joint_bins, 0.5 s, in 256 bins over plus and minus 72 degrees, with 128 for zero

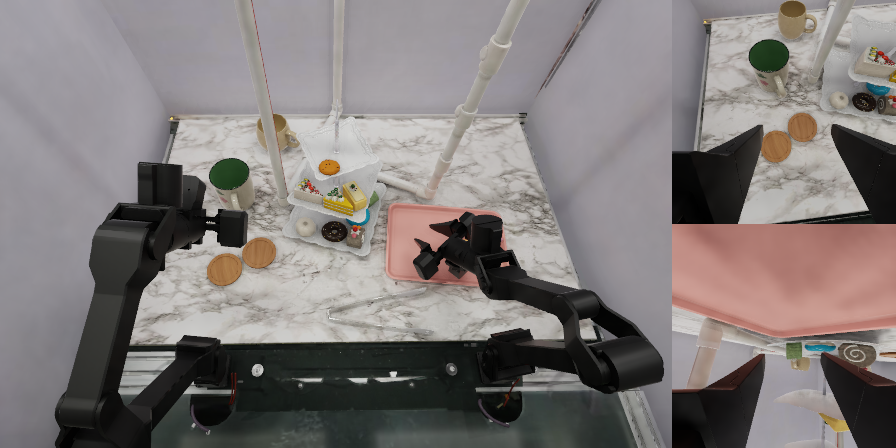R joints 10 76 17 24 -21 157, 304 -186 65, 69 49 -53, -64 76 -13, 51. L joints -6 55 68 -65 0 0, 239 280 256, 60 -6 -79, -11 -99 0, 62. Camera -106 44 850, 49 -1 -87, -1 -100 0

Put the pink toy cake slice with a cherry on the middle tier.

85 113 146 77 130 130 152 128 128 128 128 128 128 184
